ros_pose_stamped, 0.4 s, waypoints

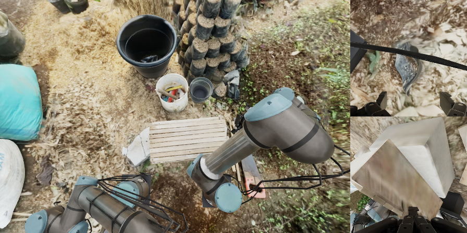R 314 -313 158, -58 75 -31, -57 -65 -50, 0. L -61 436 119, 4 -14 -99, -59 80 -14, 83. Camera 117 2 1096, 29 1 -96, 1 -100 0
right_pose: {position: {x: 0.3142, y: -0.3135, z: 0.1582}, orientation: {x: -0.796, y: 0.143, z: 0.437, w: 0.393}}
right_gripper: {position: 0.0005}
left_pose: {position: {x: -0.0613, y: 0.4364, z: 0.1187}, orientation: {x: 0.310, y: -0.948, z: 0.073, w: 0.004}}
left_gripper: {position: 0.0825}

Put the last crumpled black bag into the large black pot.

right_pose: {position: {x: 0.3141, y: -0.3134, z: 0.1582}, orientation: {x: -0.796, y: 0.143, z: 0.437, w: 0.394}}
right_gripper: {position: 0.0001}
left_pose: {position: {x: -0.0565, y: 0.4198, z: 0.0321}, orientation: {x: 0.314, y: -0.946, z: 0.079, w: 0.001}}
left_gripper: {position: 0.0756}
